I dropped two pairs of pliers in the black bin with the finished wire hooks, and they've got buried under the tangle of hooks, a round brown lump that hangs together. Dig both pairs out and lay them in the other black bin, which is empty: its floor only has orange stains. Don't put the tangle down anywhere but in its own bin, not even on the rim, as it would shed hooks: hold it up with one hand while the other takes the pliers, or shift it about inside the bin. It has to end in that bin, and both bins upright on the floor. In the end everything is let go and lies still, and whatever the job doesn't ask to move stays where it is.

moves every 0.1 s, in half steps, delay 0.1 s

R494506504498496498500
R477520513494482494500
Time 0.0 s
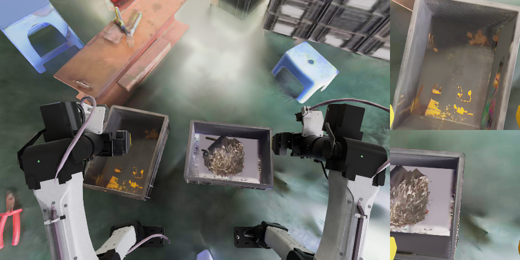C567 R574650306500590544600500500094 L434645305498589546600502502094

R451542527488464491500
R424564536481444483500
R402580537477426477500
R385592528474414471500
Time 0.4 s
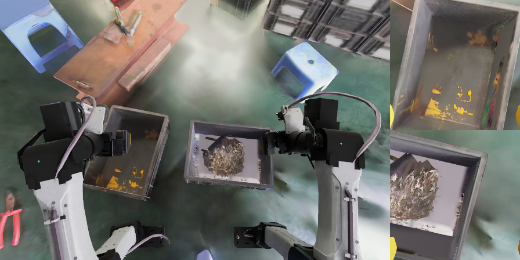C567 R564658310495593536598497520094 L434645305498589546600502502094

R377598516476408469500
R376598502478406467500
R385592488480410467500
R401580481484418469500
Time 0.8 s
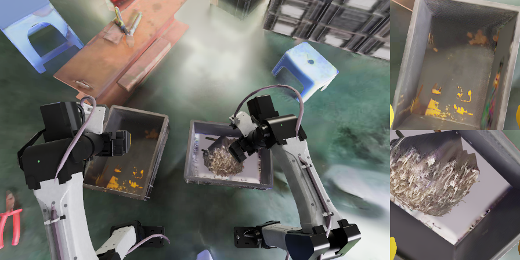C567 R539677311496599517571491570094 L434645305498589546600502502094

R425564480489432475500
R453542486495452482500
R480520495499472490500
R494506500502486494500
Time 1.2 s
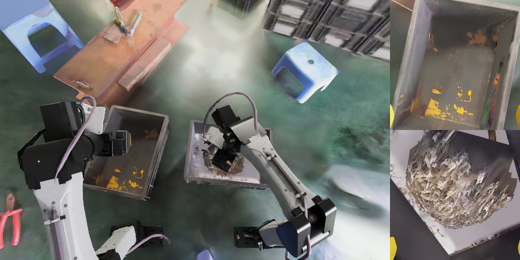C567 R529685307502599511547490587094 L434645305498589546600502502094

R498502502502492496500
R496502502500494498500
R496502502
R494502502
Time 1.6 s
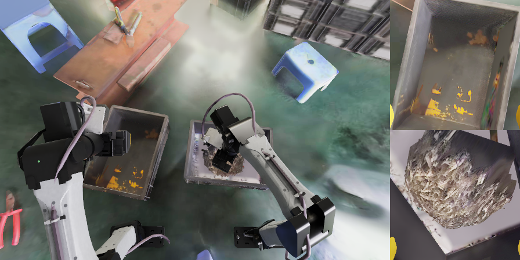C567 R529685307503599511546489588094 L434645305498589546600502502094

R494500502
R496498502
R498498502
R498496502
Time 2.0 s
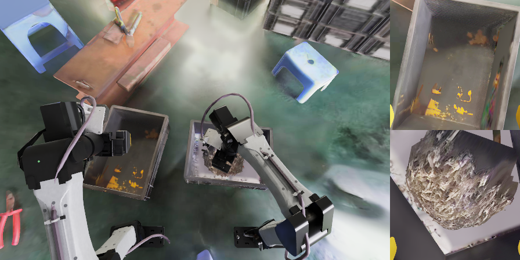C567 R528686307503599510544489589094 L434645305498589546600502502094

R498498502
R498498502
R500498502
R500498502
R500528502502500502471
R502554502500500502471
R509572488494500498486
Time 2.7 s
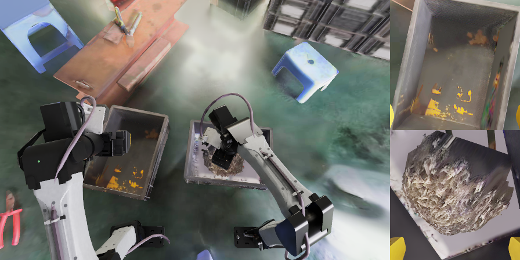C567 R527689309501599514544487589066 L434645305498589546600502502094

R511554483492500496500
R509548486494500498500
R509546489
R511546487494502498500
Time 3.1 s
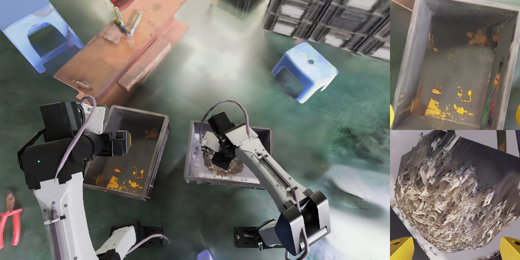C567 R527697308502599513544487589066 L434645305498589546600502502094

R509540488492502498500
R509536489494502498500
R509534488494502498500
R509526488494502498500
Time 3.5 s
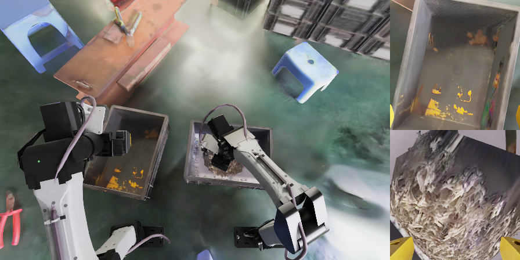C567 R528701308502599513543488589066 L434645305498589546600502502094

R509524488494502498500
R509526489
R509530489
R509528488494502498500
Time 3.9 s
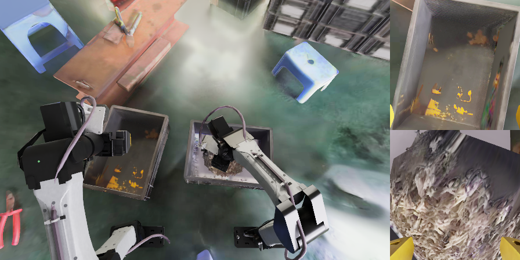C567 R528703308502599513543488589066 L434645305498589546600502502094

R509522488494502498500
R509518488
R511518487
R511518487
R511518487
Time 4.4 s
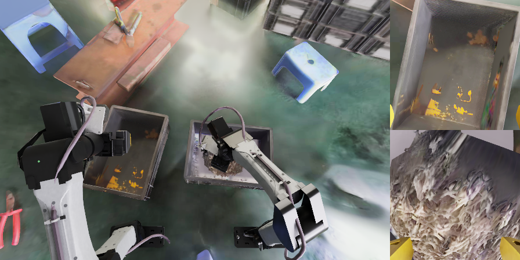C567 R527704308501599512543488589066 L434645305498589546600502502094

R511516487
R511514489496502496500
R513512489496500496500
R513512489496500496500
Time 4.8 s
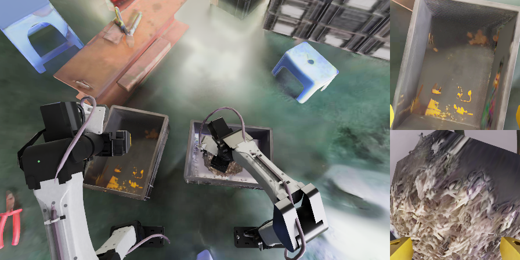C567 R527705308500599512543489589066 L434645305498589546600502502094

R514510491496500494500
R514510491496500494500
R514510491496500494500
R514510491496500494500
R514510491496500494500
R514510491496500494500
R514510491496500494500
R514510491496500494500
R514510491496500494500
R514510491496500494500
R514510491496500494460
R514510491496500494460
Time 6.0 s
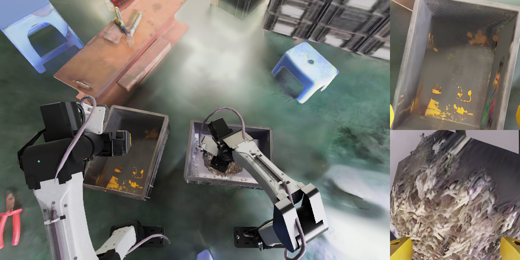C567 R527704307499599512543489589050 L434645305498589546600502502094

R514516493496502494460
R514514497496502494460
R512514495496502494460
R512514497496502494460
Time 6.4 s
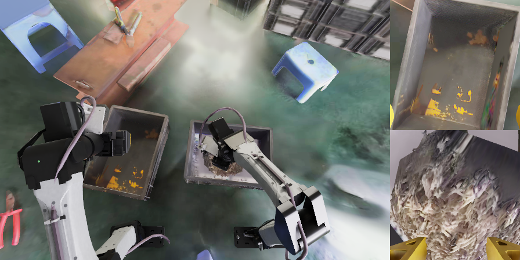C567 R527703307500599512543489590044 L434645305498589546600502502094

R512514497496502494490
R512514497496502494490
R512514497496502494490
R512514497496502494490
R512514497496502494490
R512514497496502494490
R512514497496502494490
R512514497496502494490
R512514497496502494490
R512514497496502494490
R512514497496502494490
R512514497496502494490
R512514497496502494490
R510508497496502494490
R506502500496502494490
R504494500496502494490
R500488504
R500464494
R499438486
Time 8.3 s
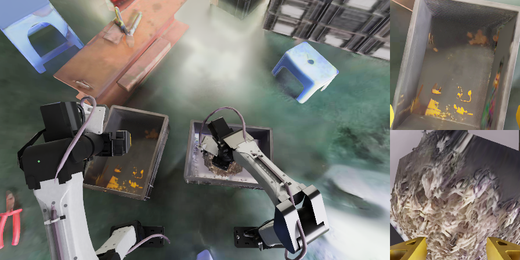C567 R527703307501599510543490590044 L434645305498589546600502502094

R497412488 L528510503498510500500
R486390507510502505490 L558518505498518502500
R475370529521502511490 L578526506498526502500
R473392527521502513487 L556514501500516502500
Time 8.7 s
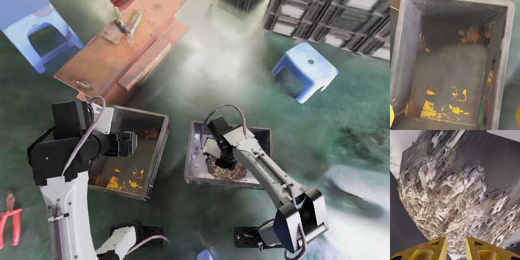C567 R530694303507600504542494590000 L443649306503590543600501491094

R495406514517504511500 L554510499500514502500
R512406509512506509500 L562510501502518504500
R500500500500500500500 L500500500500500500500
R500500500500500500500 L500500500500500500500
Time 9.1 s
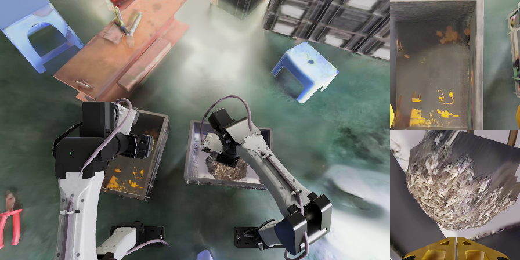C567 R530686303507600505543493590000 L451651307507591541598501481094

R502506492 L496496500
R498486498 L508496502
R496484502 L506496502
R496484502 L506496502
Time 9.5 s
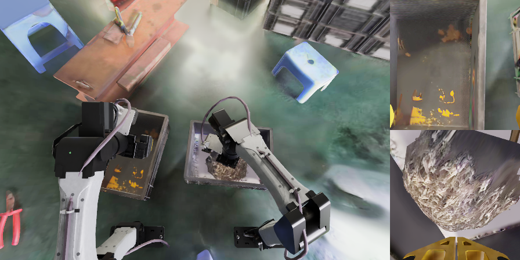C567 R531689303509600503543494590000 L450651307506591541599501484094

R496496500506498508540 L504496502
R496508500511496511540 L504496502
R498504496509496510540 L502496502
R498498496511496511526 L502496502
R496496502513498513517 L500496502
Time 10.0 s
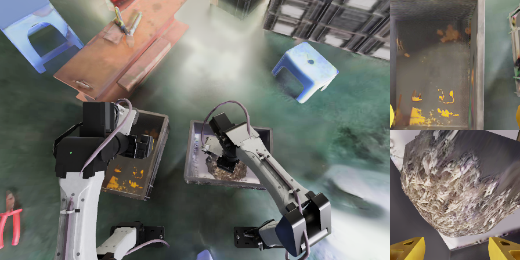C567 R531693302508600504541493591060 L450651307506591541599501483094

R498500500513498513505 L500496502
R498494500511498511500 L500496502
R496492500509498512500 L500496502
R494494502511498513500 L500496502
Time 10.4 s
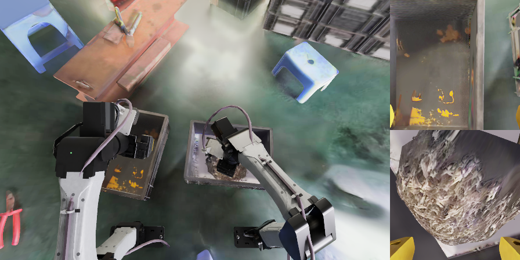C567 R532695301506599508539490591065 L450651307506591541599501483094

R496498502511498513500 L500496500
R496498500509498514500 L500496500
R494492500509500512500 L500496502
R494486502507500512500 L500496500
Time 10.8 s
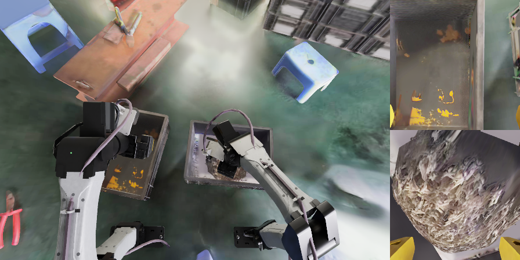C567 R532698301504599511538489592065 L450651307506591541599501483094

R492482504507500510500
R492480504507500510500
R492480504507502510500
R492480506507502510500
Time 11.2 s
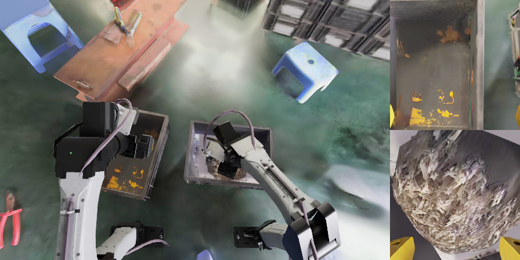C567 R532698301503599511538488592065 L450651307506591541599501483094

R492484504505502510500
R494490504502502506500
R496494502
R498496504
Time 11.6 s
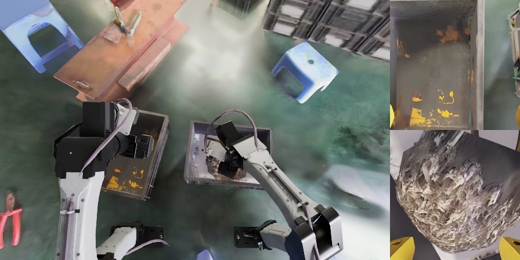C567 R531696301500599513539488591065 L450651307506591541599501483094

R498496504
R498496504
R498496504
R498496504
R498496504
R498496504
R498496504
R500496504
R500498502
hold
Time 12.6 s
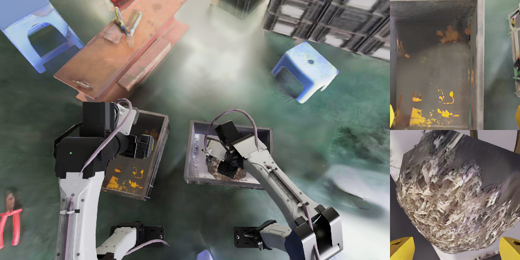C567 R531696301499599513539488591065 L450651307506591541599501483094

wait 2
R502510500
R504520498
R508532492498500496500
R515544483494500494500
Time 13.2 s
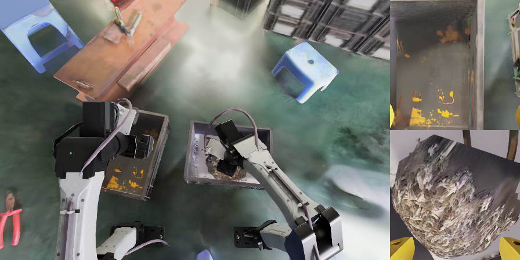C567 R530696304497599517540486591065 L450651307506591541599501483094

R517548479492500492500
R517544479492500492500
R517542479490500493500
R515534481490500493500
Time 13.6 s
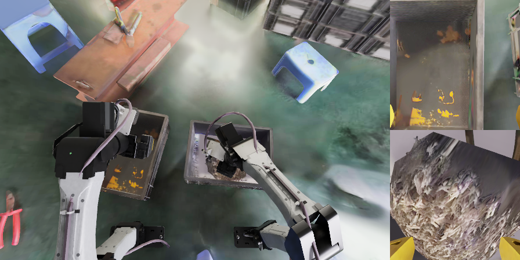C567 R531699303498599516540486591065 L450651307506591542599501483094

R515536481492500492500
R515540481492500492500
R517544479489500491500
R515540479489500491500
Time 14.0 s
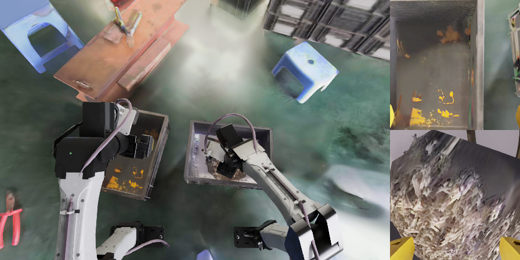C567 R531701303498599517540486591065 L450651307506591542599501483094

R515536481489500491500
R515534481489500491500
R515532481490500493500
R515532481490500493500
R515532481490500493500
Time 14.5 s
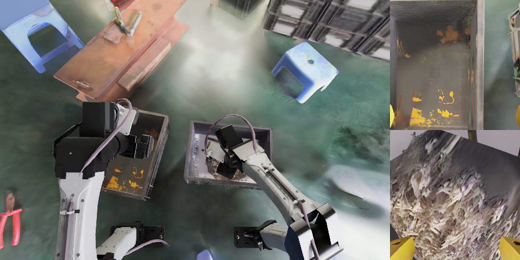C567 R532703302498599516540486591065 L450651307506591542599501483094

R511526485492500492500
R507518490494500494500
R507518490494500494500
R508518492494500494500
R508516492494500494500
R508516492494500494500
R508516492494500494500
R508516492494500494500
R508516492494500494500
R508516492494500494500
R508516492494500494500
R508516492494500494460
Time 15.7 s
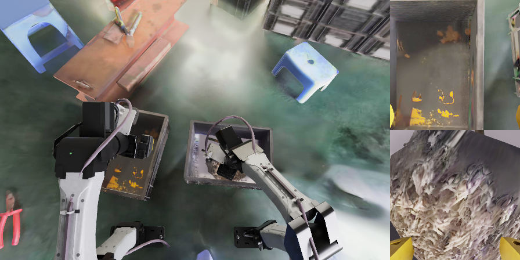C567 R532704301499599515540487591065 L450651307506591542599501483094

R508516492494500494460
R512514495498500492460
R500500500500500500460
R500500500500500500460
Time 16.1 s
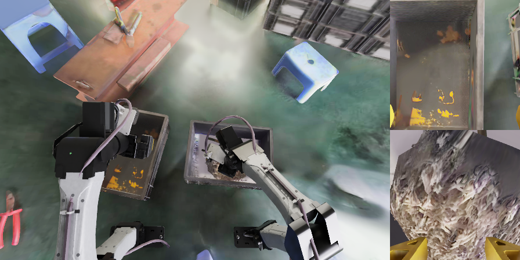C567 R531703301497599514540488591042 L450651307506591542599501483094

R500500500500500500460
hold
R500496500
R500492502
R500484506
R501474510
R499464518
R499454520
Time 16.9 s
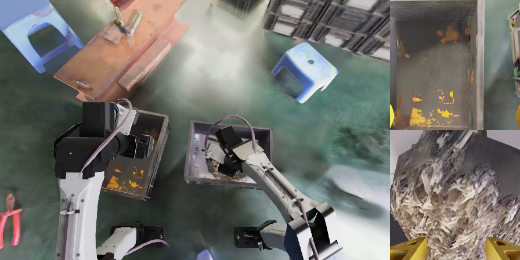C567 R531703301498599512540489591042 L450651307506591542599501483094

R497448522
R493442526510500503490
R489444529512500505490
R487446529514498507490
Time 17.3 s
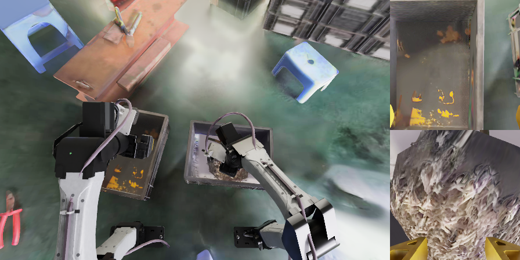C567 R533702300501600508540493591042 L450651307506591542599501483094

R487452529514498507490
R487454529514498507490
R485454529514498507490
R485454527514498507490
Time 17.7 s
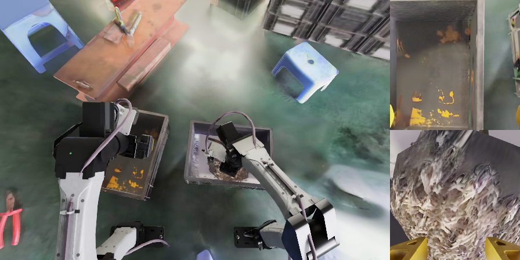C567 R533701300501600508541493591042 L450651307506591542599501483094

R487460525514498507490
R491470516510498505490
R496480506508498504490
R498484504506500504490
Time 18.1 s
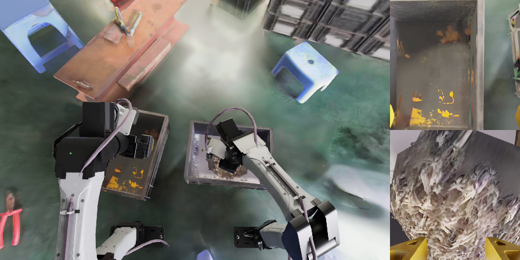C567 R531697303499599512540490591042 L450651307506591542599501483094

R498486502
R498492502
R498496502
hold
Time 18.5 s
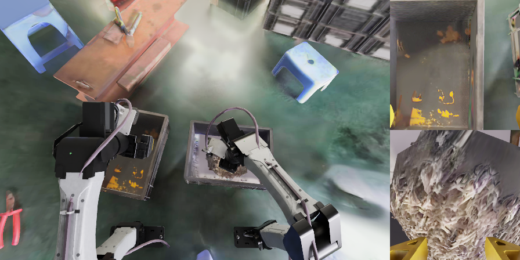C567 R531696303498599513540489591042 L450651307506591542599501483094

hold
R500474502
R500452502
R498436506
R499432510
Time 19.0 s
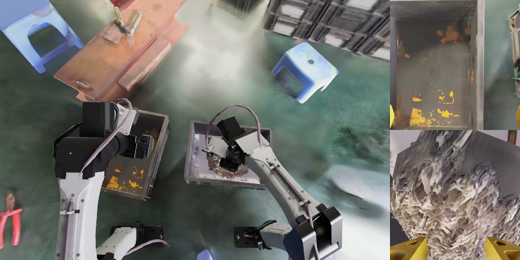C567 R531690303498599513540489591042 L450651307506591542599501483094

R498434508
R500436506
R506448506 L528510503500510500500
R512458507 L558518505498518502500
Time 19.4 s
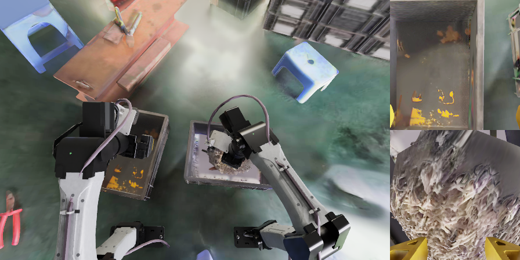C567 R531678304497599514540488591042 L451651307506591542598501482094

R516468505 L578528504496524502500
R538482502496506498490 L578540500492524502500
R558492503496512498490 L574550502488522505500
R574498500496514496490 L574556504486522505500
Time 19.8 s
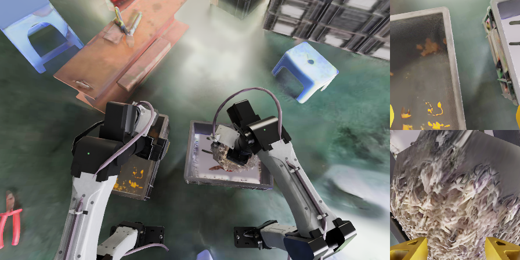C567 R537672305497599514545489589042 L466651308514589543593502464094

R580498496498514496490 L574558506486520507500
R578502496500512498490 L574560504486520507500
R578510492498510498490 L574558504488520507500
R577520488494510498490 L574558504486522507500
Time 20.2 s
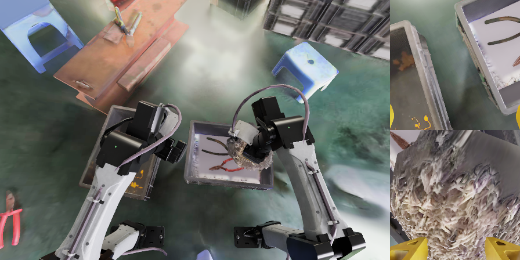C567 R551668306499598518555485582042 L480656309520590539587502450094

R575526486490508499490 L574560502486522509500
R573528488490508499490 L574556504488524509500
R573526488490508499490 L576550506492524506500
R573526488490508501490 L579544508492526506500
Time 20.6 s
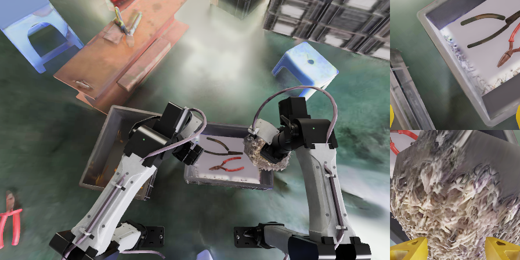C567 R564668306502598518561485578042 L492662309522592532580502440094

R571526488490508501490 L581538508494526506500
R572526490490508503490 L585538510496528504500
R570528494492508502490 L585538508496528504500
R566528499492508504490 L579538508494528504500
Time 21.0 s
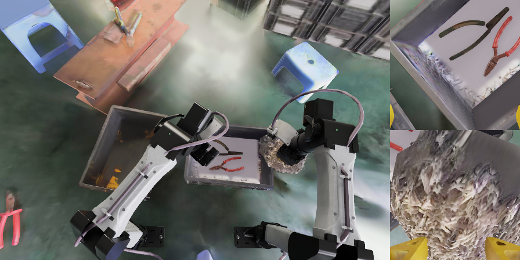C567 R580669304504598517569485571042 L507667310525593527569503428094

R544528504492504504490 L556530505494520504500
R537526510492502504490 L548528504494518502500
R531522512494500504490 L546524504496516500500
R535520514496502504490 L546526502494516500500
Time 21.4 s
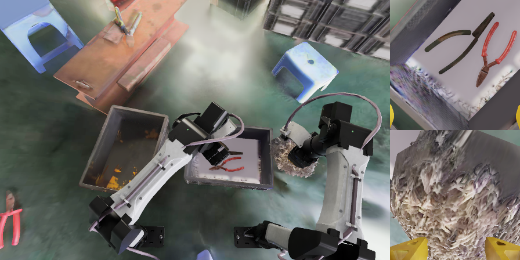C567 R587670303505599515572486568042 L515670311526593524562503421094

R531520512496502504490 L540528502494516502500
R525520515496502504490 L534526500494514502500
R517520515496500504490 L528524499494510502500
R515520515496500504490 L524522499494510502500
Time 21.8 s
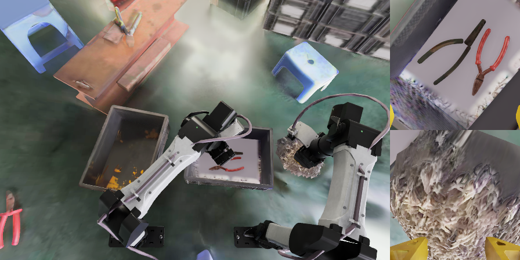C567 R591670302505599515574486566042 L520671312527594522557503418094

R517520515496500504490 L524522499494508502500
R519520513496500504490 L524524499494508502500
R519520513496502504490 L524526497494510502500
R513520513496500504490 L518526497494508502500
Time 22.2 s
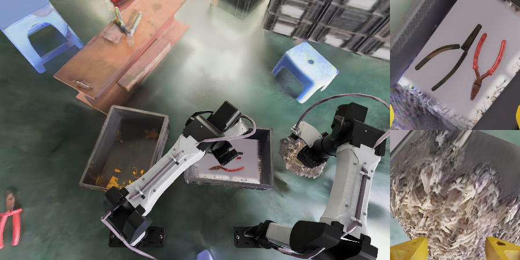C567 R594670302506599515575486565042 L523672312528594522554503416094

R507520516496500504490 L512524497494506502500
R505520514496498506490 L510520497494504502500
R503520514496498506490 L510520499494504502500
R503520514496498504490 L510520499494504502500
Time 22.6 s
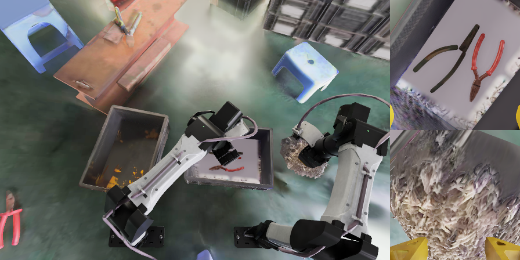C567 R595670302505599515575486565042 L524672312528594521553503415094

R501520514496498504490 L506520498494502502500
R501516510 L502510496
R498510506 L500504496
R498504502 L500502498
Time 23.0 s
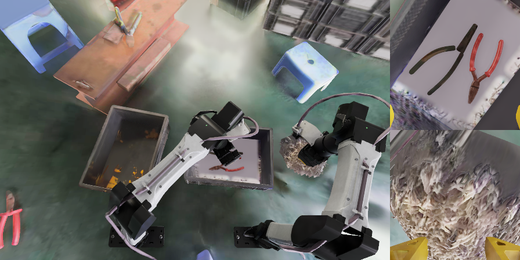C567 R595672304504599513575488565042 L525675312527594519552502415094

hold
hold
hold
L499530490494512508460
L499560482491524518460
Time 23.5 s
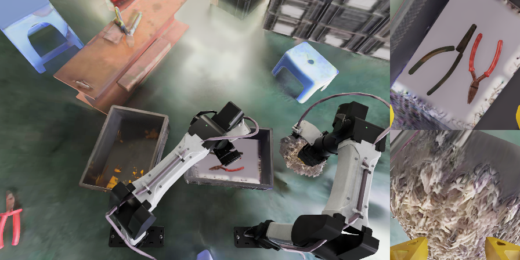C567 R595672304504599514575488565042 L525675312527594518551502414073

L499560482491524518472
L497570478489528521489
L495576474489532523494
L493566476491526520500
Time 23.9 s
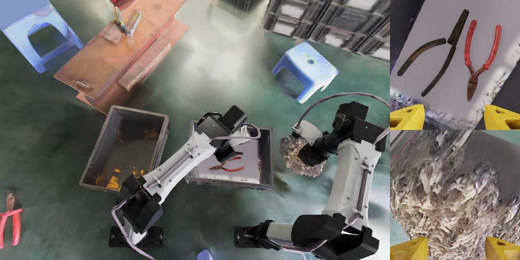C567 R595672304504599514575488565042 L526684309520597510539501408045

L491576474489530523500
L489582473487532527500
L487570479489526523500
L487576479489530525500
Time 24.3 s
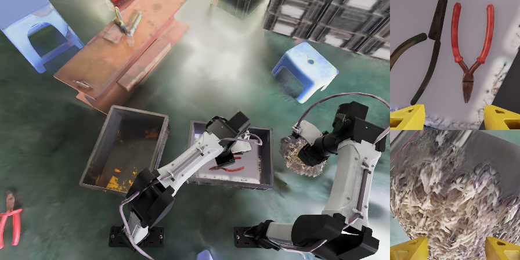C567 R595672304504599514575488565042 L527696305511599501525498403044

L487574479491532524500
L487562483493528522500
L489560489497520516500
L490552497501514512500
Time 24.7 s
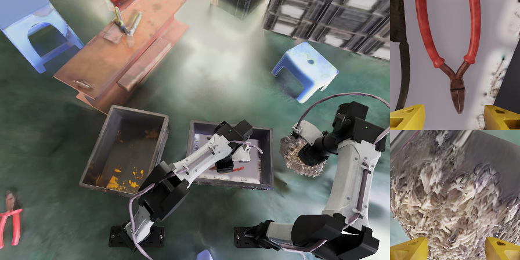C567 R595672304504599514575488565042 L527706302502600494512494401044

L486552499501510510500
L486554497499508510500
L484550495499506510500
L486542495501504510500
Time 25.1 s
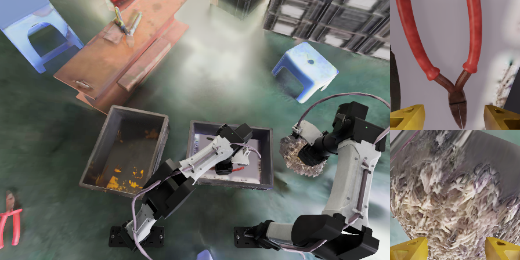C567 R595672304504599514575488565042 L527711302500600494508494401044

L486530497500504508500
L486528497500502508500
L486530499500502506500
L486534499500500506500
